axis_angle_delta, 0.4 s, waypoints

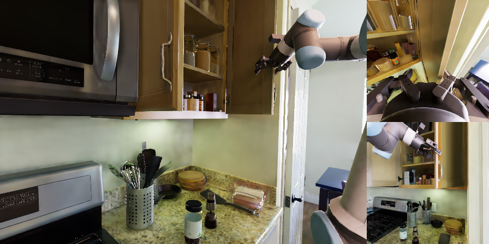R 443 -324 701, 70 -58 -42, -64 -77 0, 85. Camera 135 583 494, 68 -73 -4, -73 -68 2

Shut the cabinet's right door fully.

position: 1.6 3.5 -0.2; rotation: 0.17 0.14 -0.98 2.0; gripper: 8.5
